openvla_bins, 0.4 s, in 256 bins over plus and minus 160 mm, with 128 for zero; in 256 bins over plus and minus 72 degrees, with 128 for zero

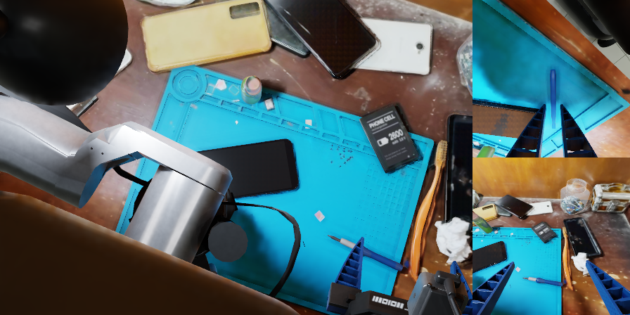R 189 115 744, 20 -66 72, 97 25 -4, 101. L -68 70 878, -3 9 100, -95 32 -6, 19. Camera 893, 0 -18 -98

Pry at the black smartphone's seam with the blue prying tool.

128 128 128 128 128 128 255 128 128 130 128 128 128 0
